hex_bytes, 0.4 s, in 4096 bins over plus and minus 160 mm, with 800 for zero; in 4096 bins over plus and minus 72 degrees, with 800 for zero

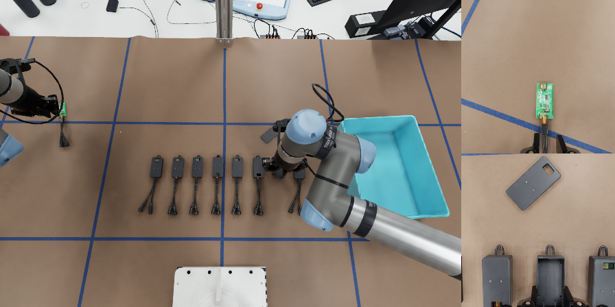R 169 777 220, -1 100 -6, 100 1 -2, 35. L -595 731 409, -5 98 16, 95 0 30, 26. Camera 796, 1 94 34, 100 -1 0

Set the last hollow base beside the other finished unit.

80080080080080080074C7BA7E99A8800800800B41
